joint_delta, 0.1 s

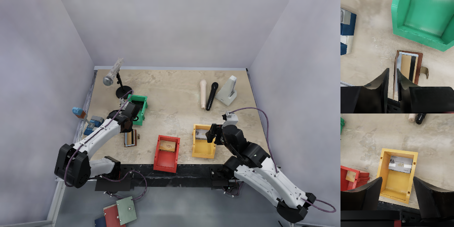R joints 40 25 36 -48 20 31, 167 -211 164, 78 24 -58, 12 -97 -23, 68. L joints -26 69 45 -49 -30 -28, 223 273 89, 45 32 -83, 17 -95 -27, 13. Camera -161 20 962, 48 -1 -87, 0 -100 1

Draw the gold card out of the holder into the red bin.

R635592519536602587498 L562449461538598568497
